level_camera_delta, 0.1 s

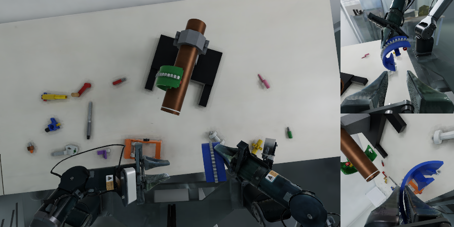R 141 513 -95, -63 66 41, 21 66 -72, 9. L -21 489 -147, 96 28 6, 2 13 -99, 35. Camera 696, -1 100 2, 100 1 0

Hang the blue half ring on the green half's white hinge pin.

R475492476479501518491 L505505487488501499499
